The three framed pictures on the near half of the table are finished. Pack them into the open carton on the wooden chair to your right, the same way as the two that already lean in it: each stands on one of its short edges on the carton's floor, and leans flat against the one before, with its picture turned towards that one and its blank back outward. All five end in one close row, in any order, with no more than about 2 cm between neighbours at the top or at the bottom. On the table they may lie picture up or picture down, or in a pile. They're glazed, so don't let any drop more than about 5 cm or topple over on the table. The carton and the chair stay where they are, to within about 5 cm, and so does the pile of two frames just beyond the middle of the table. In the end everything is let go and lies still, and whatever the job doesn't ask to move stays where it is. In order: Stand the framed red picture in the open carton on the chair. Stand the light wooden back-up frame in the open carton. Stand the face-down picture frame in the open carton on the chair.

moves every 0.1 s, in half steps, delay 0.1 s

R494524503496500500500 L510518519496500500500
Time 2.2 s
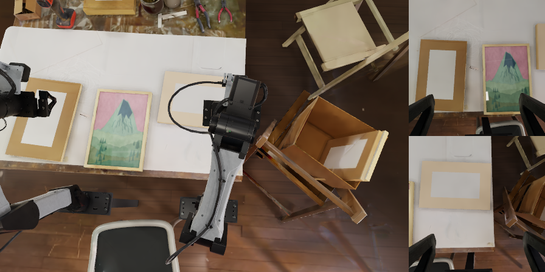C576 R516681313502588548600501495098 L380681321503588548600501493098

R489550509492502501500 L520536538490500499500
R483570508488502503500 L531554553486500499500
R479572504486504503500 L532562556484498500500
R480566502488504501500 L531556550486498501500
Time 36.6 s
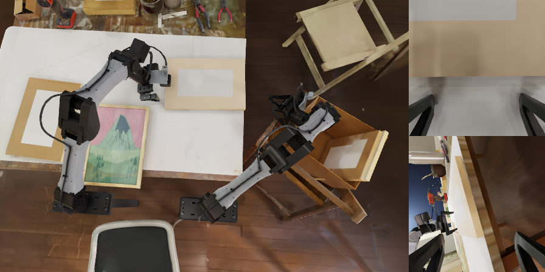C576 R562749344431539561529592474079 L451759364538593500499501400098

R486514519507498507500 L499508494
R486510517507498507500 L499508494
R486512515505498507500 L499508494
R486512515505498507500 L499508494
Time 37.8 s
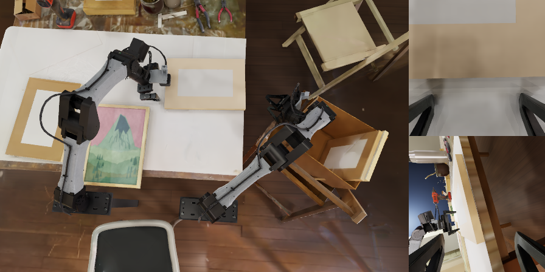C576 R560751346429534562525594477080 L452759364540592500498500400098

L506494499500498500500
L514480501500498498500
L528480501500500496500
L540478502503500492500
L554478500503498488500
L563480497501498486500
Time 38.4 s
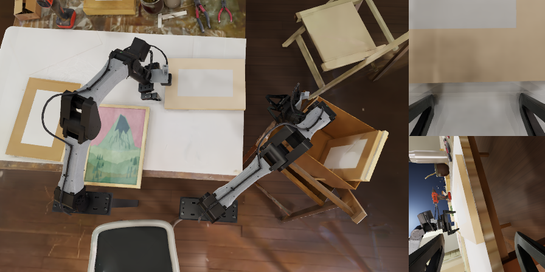C576 R560751346429534562526594477079 L453759364540591499498499400098

L575478498502498482500
L581478498502498480500
L587478495500498480500
L591478492498500480500
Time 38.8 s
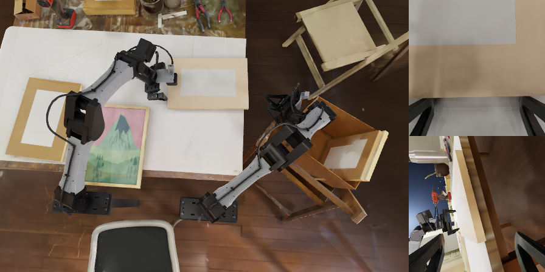C576 R560751346429534562526594477080 L460759364545589500499500400098

L586478489498500482500
L580478488500500484500
L570478487499500486500
L562478488499502488500
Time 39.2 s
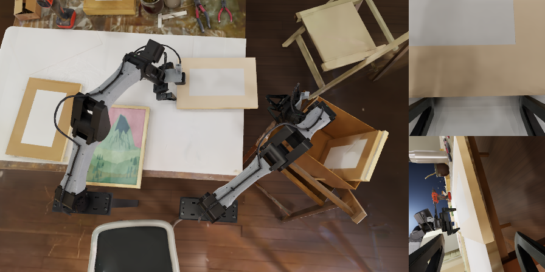C576 R560751346429534562526594477080 L469759364550587500500500400098

L537472490499502490500
L515464492501502492500
L503440490501502492500
L497416490501502492500
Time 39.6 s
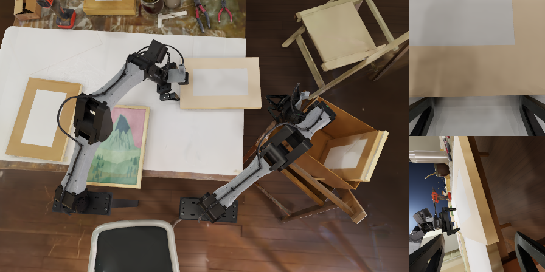C576 R560751346429534562526594477080 L472759364551586500500500400098

L477394490503502494500
L462374498506502497500
L443380502514502497500
L432384511523504496500
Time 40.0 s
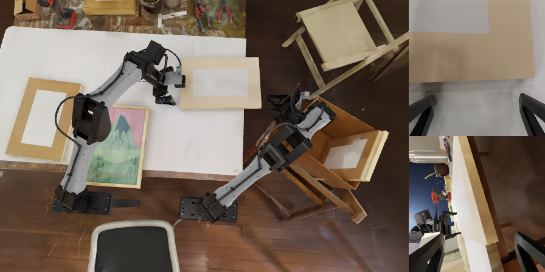C576 R560751346429535562526594477080 L467757358547588490499489401098

L423392506524504499500
L447406506524506499500
L444418500522506500500
L434426493522506504500
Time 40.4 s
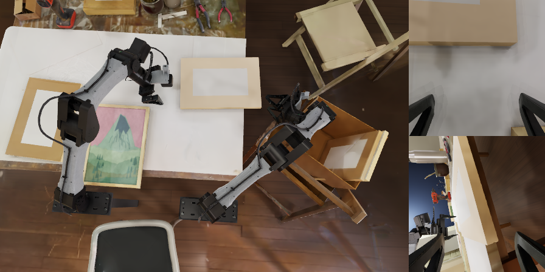C576 R560752346429535561526594477080 L455752356545588490499489401098

L423424490522506504500
L439420504524504503500
L437422503524504503500
L434430495524504505500
